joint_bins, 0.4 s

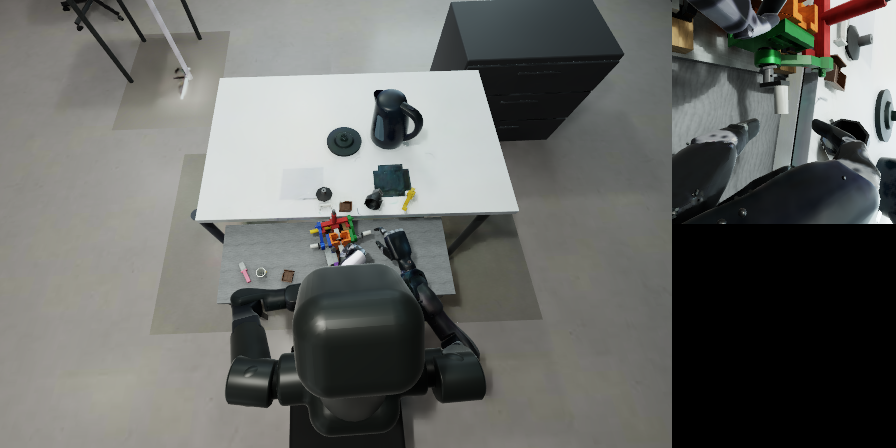R joints -8 -24 26 -9 -46 5 -14, 443 -117 44, 59 51 -62, 65 15 74, 42, tips -1 94 169, -4 157 182, -10 98 117, -31 99 119, -48 100 120. L joints -39 22 -78 -13 130 4 -30, 414 -26 38, 95 15 -28, 15 -99 -2, 13, tips -6 115 156, -7 156 166, 8 110 110, 33 113 109, 41 114 111. Camera 40 24 1092, 40 1 -92, -2 -100 -2

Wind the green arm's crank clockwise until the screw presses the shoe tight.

128 128 128 128 128 128 128 114 128 128 128 128 128 128 128 128 128 128 128 128 128 128 128 130 124 127 125 131 125 116 0 128 128 128 128 128 128 128 128 128 128 128 128 128 128 128
